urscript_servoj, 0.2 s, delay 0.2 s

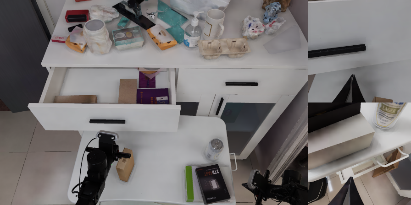R joints -16 98 62 -42 -52 -82, 333 -272 28, 31 71 -63, 93 -37 3, 0. L joints -4 59 51 0 -3 3, 387 285 217, 95 -4 -31, -4 -100 -2, 0. Camera -33 71 1076, 58 8 -81, 13 -99 0
servoj([-0.2877, 1.7070, 1.0779, -0.7364, -0.9073, -1.4316]) # right
rq_move(255) # right
servoj([-0.0650, 1.0300, 0.8884, -0.0005, -0.0456, 0.0591]) # left
rq_move(255) # left

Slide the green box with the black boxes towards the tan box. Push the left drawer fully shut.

servoj([-0.2666, 1.7068, 1.0753, -0.7594, -0.9821, -1.4365]) # right
servoj([0.0086, 1.2218, 0.9106, 0.3886, -0.0693, 0.0429]) # left
